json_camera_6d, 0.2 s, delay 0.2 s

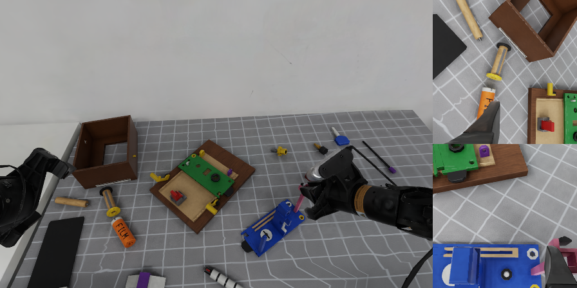R 207 100 535, -36 4 93, 83 -45 34, 17. L -274 77 397, -3 5 100, 55 -83 6, 86. Camera 597, -3 -66 -75
{"right": {"position": [0.207, 0.100, 0.535], "rotation": [-0.430, -0.894, -0.126, 0.826, -0.447, 0.344], "gripper": 0.017}, "left": {"position": [-0.274, 0.077, 0.397], "rotation": [-0.832, -0.555, 0.004, 0.554, -0.830, 0.062], "gripper": 0.086}}

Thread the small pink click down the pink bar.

{"right": {"position": [0.204, 0.104, 0.539], "rotation": [-0.430, -0.893, -0.135, 0.820, -0.449, 0.354], "gripper": 0.000}, "left": {"position": [-0.273, 0.077, 0.397], "rotation": [-0.831, -0.556, 0.005, 0.555, -0.829, 0.061], "gripper": 0.086}}
